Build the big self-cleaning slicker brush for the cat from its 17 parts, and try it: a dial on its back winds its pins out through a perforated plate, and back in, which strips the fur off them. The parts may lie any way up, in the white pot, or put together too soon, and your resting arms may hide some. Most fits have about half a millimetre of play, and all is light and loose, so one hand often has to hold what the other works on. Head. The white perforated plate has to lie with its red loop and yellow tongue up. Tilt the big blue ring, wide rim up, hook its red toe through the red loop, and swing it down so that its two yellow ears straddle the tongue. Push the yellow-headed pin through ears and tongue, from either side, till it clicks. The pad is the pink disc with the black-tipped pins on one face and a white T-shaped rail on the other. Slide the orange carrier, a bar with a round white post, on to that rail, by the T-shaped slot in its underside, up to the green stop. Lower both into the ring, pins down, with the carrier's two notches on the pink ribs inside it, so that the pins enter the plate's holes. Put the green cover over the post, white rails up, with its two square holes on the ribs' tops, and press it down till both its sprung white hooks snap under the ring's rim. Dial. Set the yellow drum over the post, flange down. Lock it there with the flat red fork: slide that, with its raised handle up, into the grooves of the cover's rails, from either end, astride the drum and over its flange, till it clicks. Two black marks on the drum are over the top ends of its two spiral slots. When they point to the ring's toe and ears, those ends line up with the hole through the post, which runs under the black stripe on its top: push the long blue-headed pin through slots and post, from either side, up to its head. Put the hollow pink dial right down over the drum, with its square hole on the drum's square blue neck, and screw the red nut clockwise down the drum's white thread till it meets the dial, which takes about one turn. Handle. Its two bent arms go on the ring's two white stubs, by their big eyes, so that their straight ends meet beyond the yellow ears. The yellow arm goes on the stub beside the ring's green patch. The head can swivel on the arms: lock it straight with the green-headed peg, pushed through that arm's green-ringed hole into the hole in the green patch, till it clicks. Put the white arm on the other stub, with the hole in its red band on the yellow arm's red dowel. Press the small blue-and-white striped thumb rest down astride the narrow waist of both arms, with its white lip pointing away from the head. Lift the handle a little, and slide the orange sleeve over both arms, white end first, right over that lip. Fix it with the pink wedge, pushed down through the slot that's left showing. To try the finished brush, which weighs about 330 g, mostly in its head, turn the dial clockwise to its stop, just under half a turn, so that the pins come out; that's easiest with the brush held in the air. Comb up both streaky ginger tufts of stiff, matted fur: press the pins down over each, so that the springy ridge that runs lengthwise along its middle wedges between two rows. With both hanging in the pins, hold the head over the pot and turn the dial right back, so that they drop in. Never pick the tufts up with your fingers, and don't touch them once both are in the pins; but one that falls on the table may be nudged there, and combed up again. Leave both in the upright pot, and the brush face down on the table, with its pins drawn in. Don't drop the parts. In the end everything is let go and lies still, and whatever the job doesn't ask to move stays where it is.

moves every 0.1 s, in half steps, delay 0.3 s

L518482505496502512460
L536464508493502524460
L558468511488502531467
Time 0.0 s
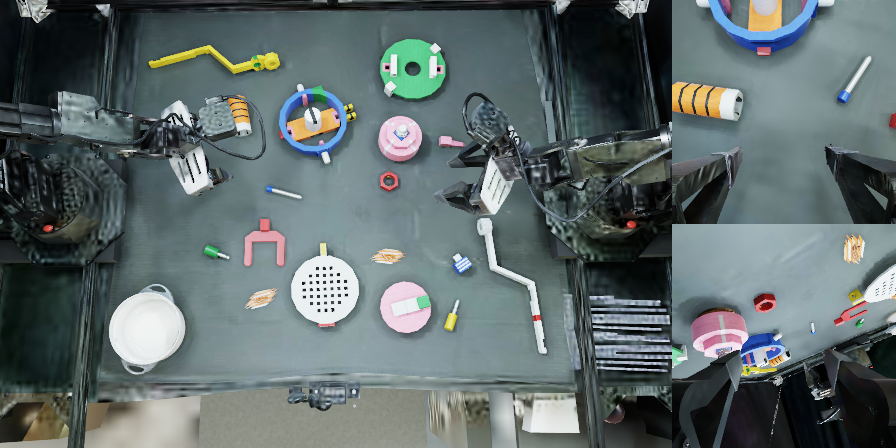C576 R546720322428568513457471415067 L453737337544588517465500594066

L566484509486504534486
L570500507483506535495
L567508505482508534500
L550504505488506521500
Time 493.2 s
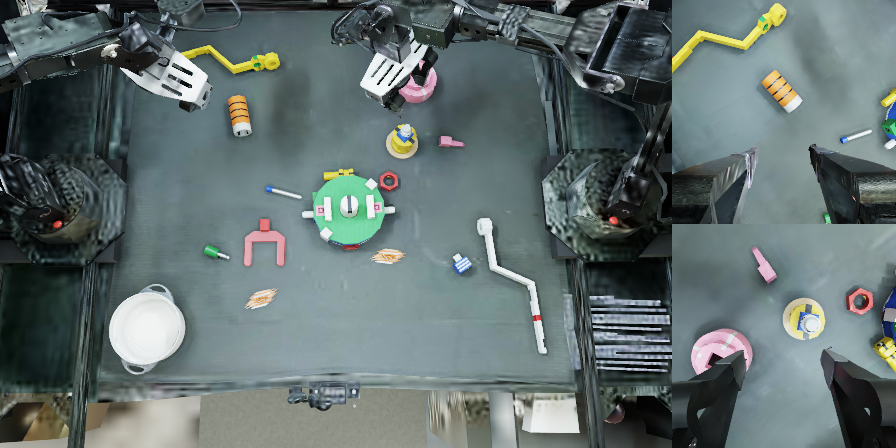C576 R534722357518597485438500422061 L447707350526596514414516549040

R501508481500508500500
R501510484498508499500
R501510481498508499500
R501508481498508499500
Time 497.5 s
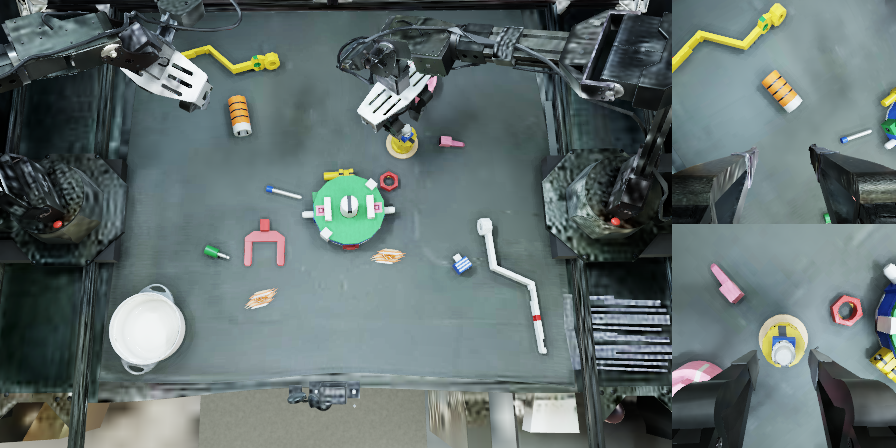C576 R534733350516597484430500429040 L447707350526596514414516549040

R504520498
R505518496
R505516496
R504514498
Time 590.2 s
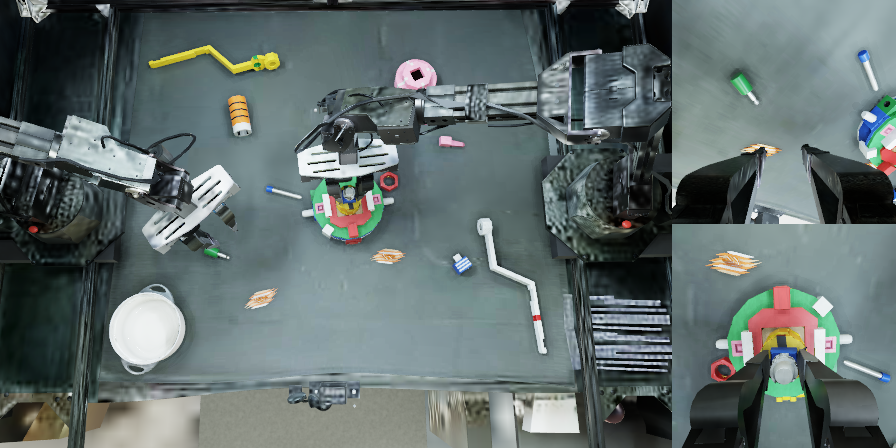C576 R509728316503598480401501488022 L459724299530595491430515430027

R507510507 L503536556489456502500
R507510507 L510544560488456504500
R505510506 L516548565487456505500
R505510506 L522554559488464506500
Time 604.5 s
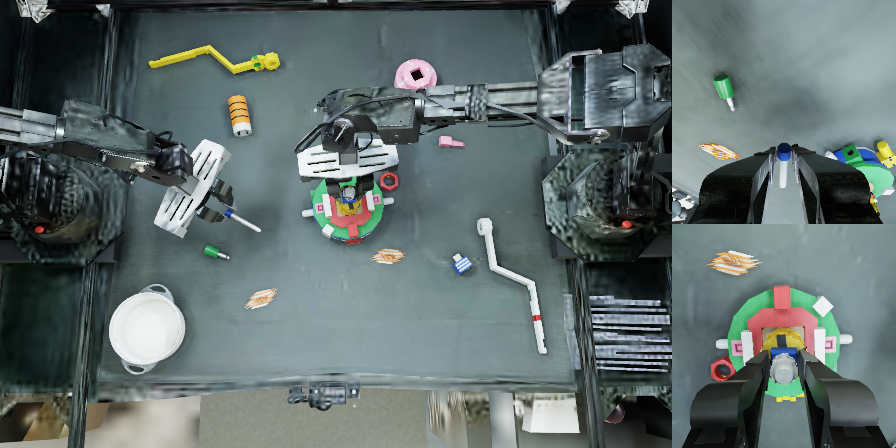C576 R509728316503598480401501488022 L459728305531595490450507414010

R507508507 L501486452510548500491
R507510507 L502490455510548500491
R505510506 L504492456509546501491
R507510507 L506494460511546502491
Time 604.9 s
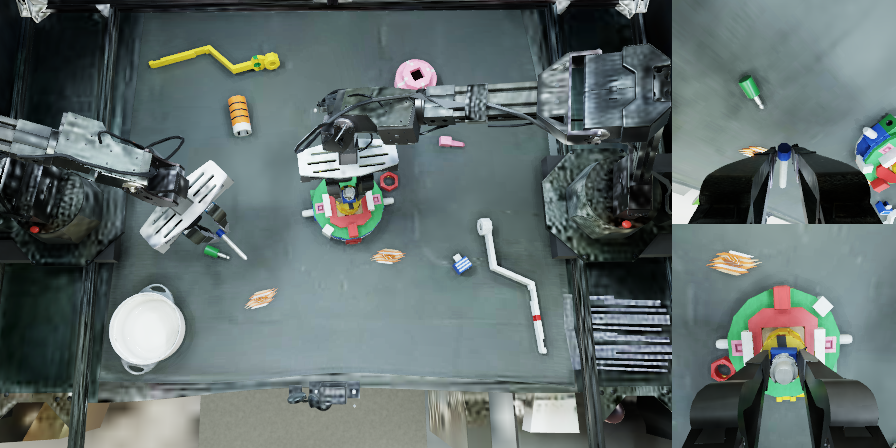C576 R509728316503598480401501488022 L457725297528595488428513432010

R507508507 L506494460512546501491
R505508506 L506494460512548501491
R507510507 L507494461512548501491
R507510507 L509494462512548501491
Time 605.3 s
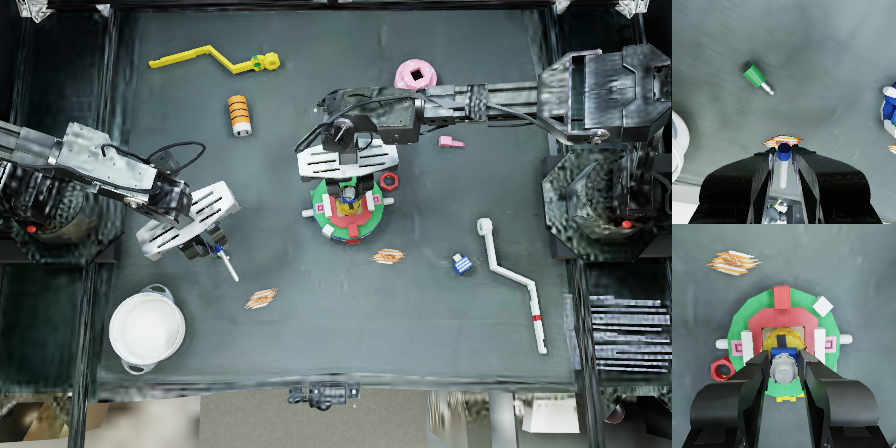C576 R509728316503598480401501488022 L457723290525596487413516454010

R507510507 L508496464511548502491
R507510507 L511494464509548501491
R507510507 L509494465509546501491
R507510507 L514494466510546500491
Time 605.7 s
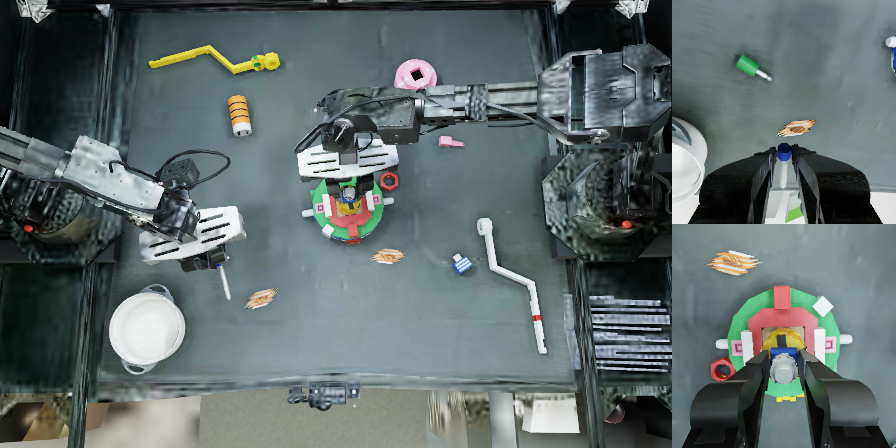C576 R509728316503598480401501488022 L458722284521597487403518481010

R504510508 L513498467512548501491
R507510507 L516496470509548501491
R507510507 L516496470509548501491
R505510506 L517496473509548501491
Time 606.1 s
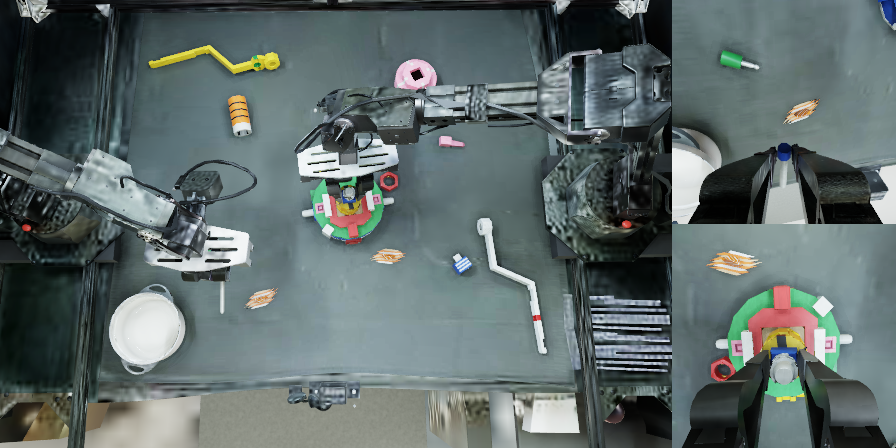C576 R509728316503598480401501488022 L459721279517598487402518509010

R505510506 L519496472509548501491
R504508508 L520498475511548502491
R506510509 L521496476509546501491
R505508506 L515498481507530500491
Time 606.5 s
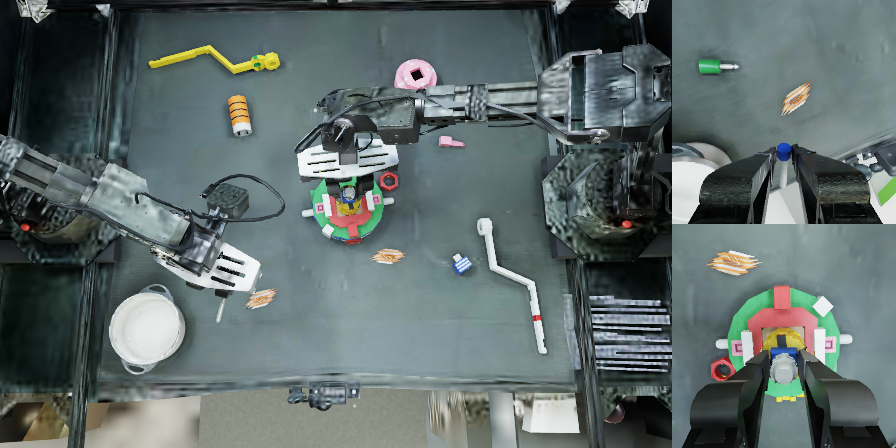C576 R509728316503598480401501488022 L462720276513598488409516537010

R507510507 L514498480506528499491
R507510507 L514498483506530499491
R507510507 L514498483504530501491
R505510506 L510498485504520501491
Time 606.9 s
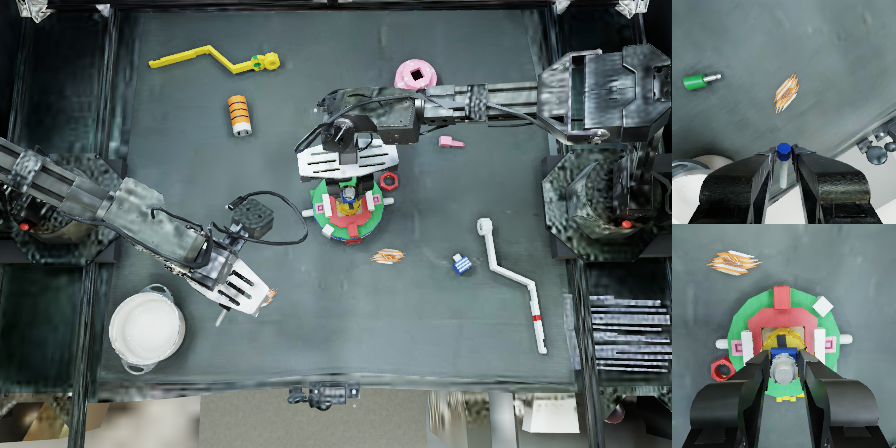C576 R509728316503598480401501488022 L464720273510599490418514556010

R507510505 L511498488504520501491
R507510507 L511498488506522499491
R505508506 L514498487506526499491
R505508506 L513496485506526499491
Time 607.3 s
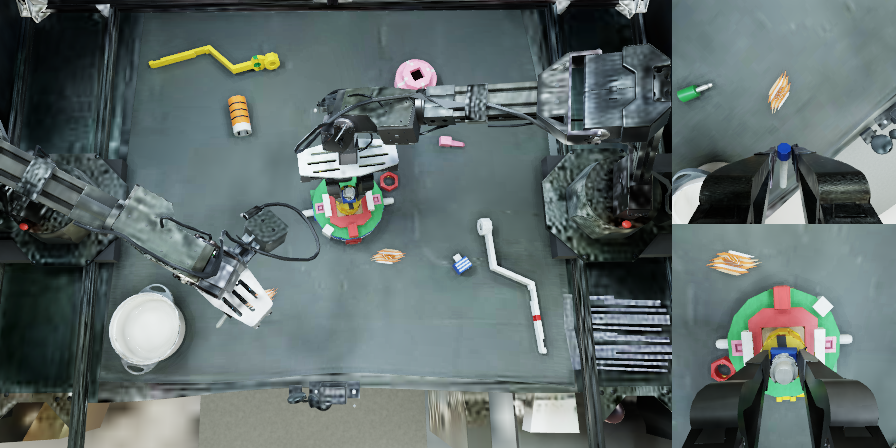C576 R509728316503598480401501488022 L465719272508599492426511566010

R507510507 L511498488503518499491
R507510507 L507498490501510498491
R507510507 L503500492500506500491
R505510506 L503500492
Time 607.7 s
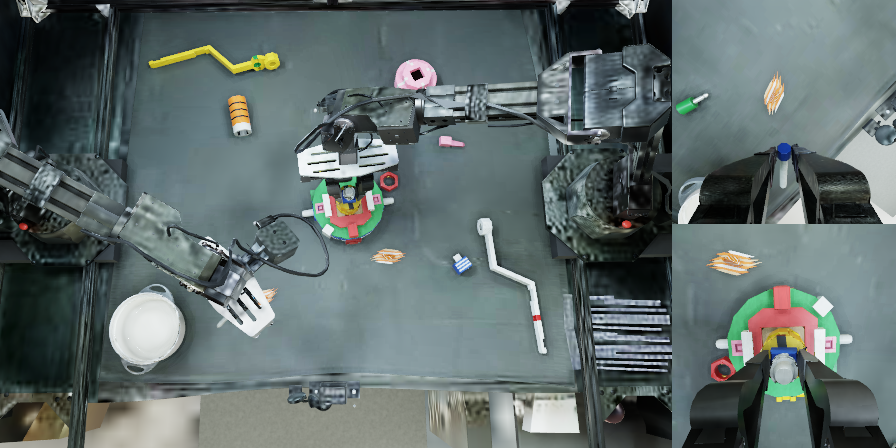C576 R509728316503598480401501488022 L467719271507600493434509575010

R505510506 L504498491
R507510507 L505500493
R507510507 L505498493
R505510506 L503498492
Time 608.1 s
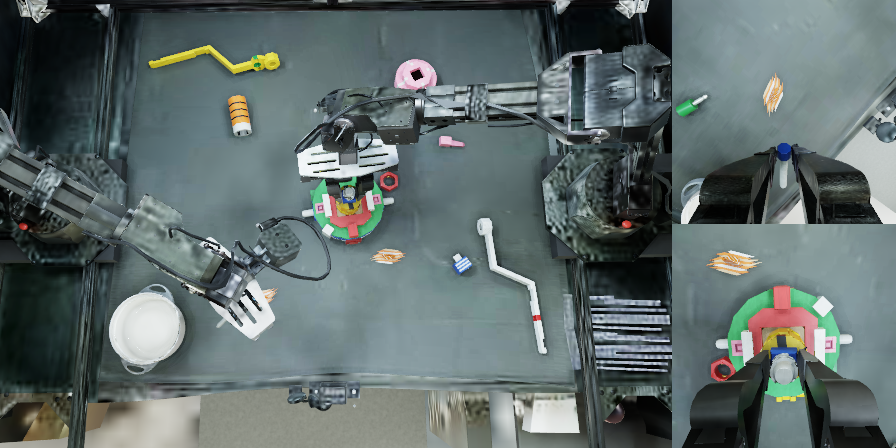C576 R509728316503598480401501488022 L467719270506600493435509575010

R507510507 L506498492
R507508507 L505498493
R505510506 L503500492
R505512506 L503498492
R505510506 L505498493
R507510507 L503500492
R507512507 L505498493
R507510507 L505498493
R505508506 L505498493
R505510506 L503498492
R506510509 L503500492
R507510507 L505498493
R507510507 L505498493
R505508506 L505498493
R507510505 L505498493
R507510507 L503498492
R507510507 L505500493
R505508506 L511498491503520499491
R505510506 L520496485504536501491
R505510506 L526498484507544500491
R507508507 L527496482509546501491
R505510506 L527496485508548503491
R505510506 L530498489508548503491
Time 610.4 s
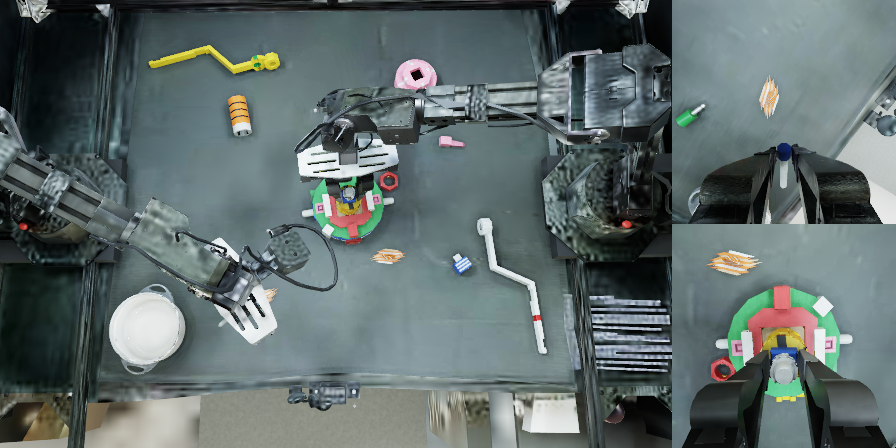C576 R509728316503598480401501488022 L469719270505600495448507585010

R507510507 L533498491508546503491
R507510507 L535498492508546503491
R505510506 L535498495508546503491
R507508507 L533498494508546503491
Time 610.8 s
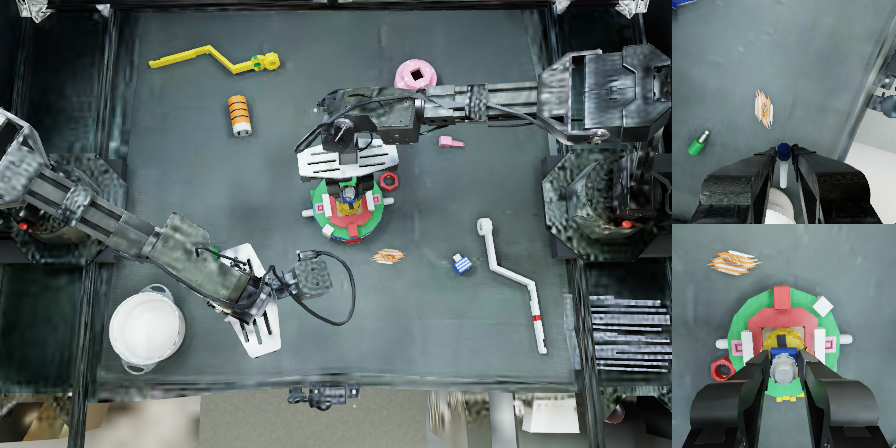C576 R509728316503598480401501488022 L473719269501600499473501596010

R505510506 L535498495508546506491
R505510506 L537496496507546505491
R507510507 L537496496508546503491
R505510506 L537496496508544503491
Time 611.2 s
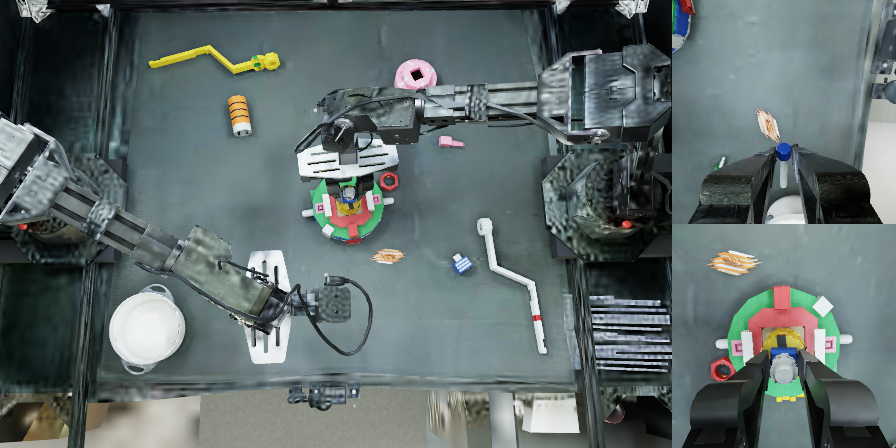C576 R509728316503598480401501488022 L478720269498600504501496600010

R504510508 L537496499507544505491
R507510507 L537498499507546505491
R507510507 L539498503507544505491
R505510506 L540498506507544505491
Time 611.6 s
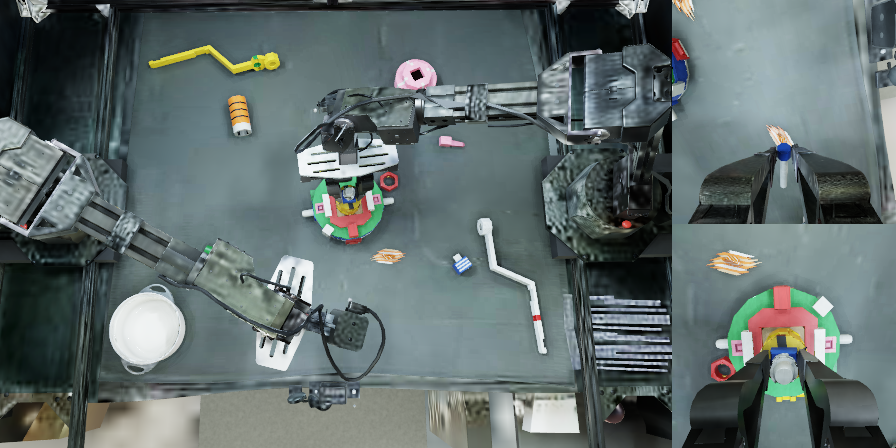C576 R509728316503598480401501488022 L484720269496599510529492595010

R504510508 L539498510507544507491
R507508507 L541500511507542507491
R505510506 L542500517507542507491
R504508508 L545500519507542507491
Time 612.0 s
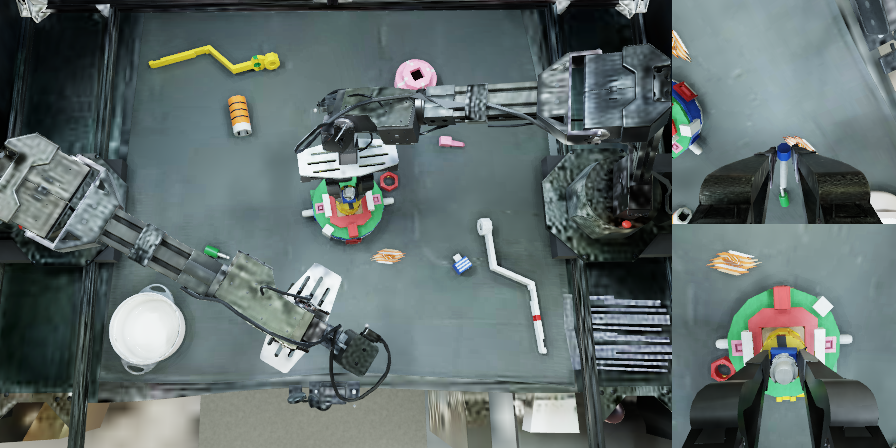C576 R509728316503598480401501488022 L489721270494599516555490583010

R507508507 L544502521508540510491
R507510507 L546502522508540510491
R507510507 L545502526508540510491
R504510508 L546502529506542509491
